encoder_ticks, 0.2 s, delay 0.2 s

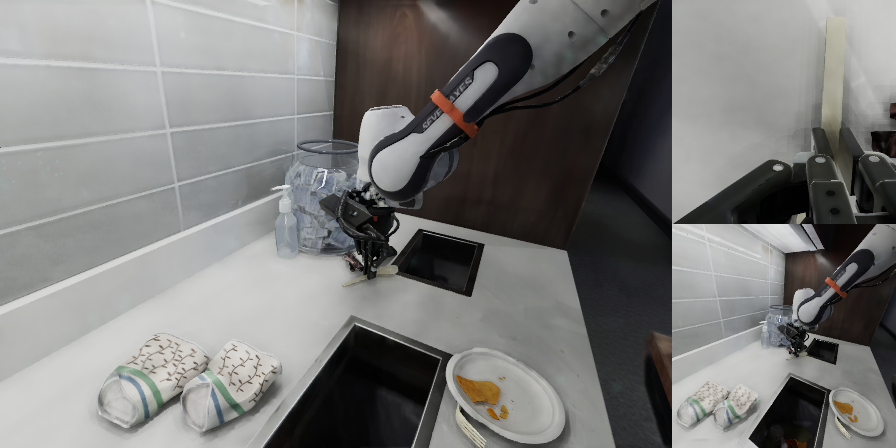R joints -4 38 -2 -104 2 143 110, 643 -73 16, 0 -1 -100, 89 -46 0, 11. Camera 395 498 399, 47 -79 -40, -85 -53 5
2003,2480,2022,862,2068,3676,3301,11

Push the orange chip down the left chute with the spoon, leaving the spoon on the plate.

1996,2380,2031,802,2063,3638,3229,0
